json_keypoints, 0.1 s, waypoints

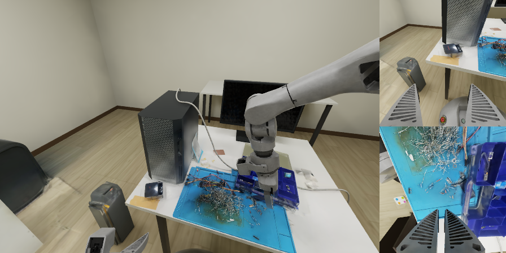R 253 -287 85, -14 -28 -95, 89 -45 0, 13. L 147 233 67, 76 2 -65, 2 -100 -1, 119. Base. Camera -115 24 641, 87 0 -50, 0 -100 0
{"right": {"points": [269.5, -253.7, 198.7, 238.2, -279.9, 84.6, 268.1, -294.9, 84.8]}, "left": {"points": [55.3, 230.1, 145.1, 147.8, 163.2, 66.5, 145.6, 302.0, 68.3]}, "base": [0.0, 0.0, 0.000]}

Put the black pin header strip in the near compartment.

{"right": {"points": [254.5, -242.7, 191.6, 223.1, -270.3, 77.9, 252.8, -284.6, 78.0]}, "left": {"points": [55.3, 230.1, 144.9, 147.8, 163.3, 66.3, 145.6, 302.0, 68.2]}, "base": [-0.5, -0.3, -0.001]}
